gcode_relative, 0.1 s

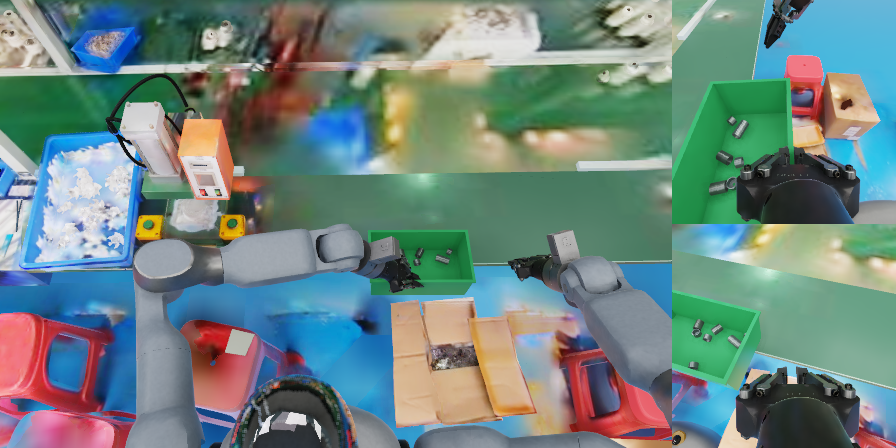R 455 -475 161, 48 14 -87, 27 -96 -1, 13. L 417 -253 116, -2 -67 -74, -100 2 2, 7. Camera 23 -49 1257, 44 1 -90, -1 -100 -1

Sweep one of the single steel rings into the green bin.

T1 G91 G1 X0.0 Y0.0 Z0.0 A0.0 B0.0 C0.0 S13.7
T2 G91 G1 X22.6 Y2.8 Z-1.0 A0.0 B0.0 C0.0 S0.0
